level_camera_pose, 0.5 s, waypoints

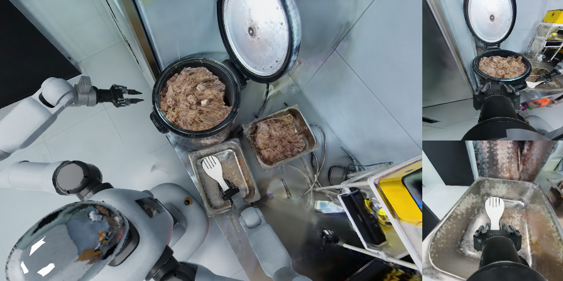R 59 1203 109, -36 72 59, 85 0 52, 36. L -297 898 442, 76 59 27, 33 -1 -94, 32. Camera 1219, 0 96 27, 100 0 0
R515801277464572559585500552036 L426724360576559527533499406032

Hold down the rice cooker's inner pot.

R515800277464572559585500552000 L431725359576561522529499404016
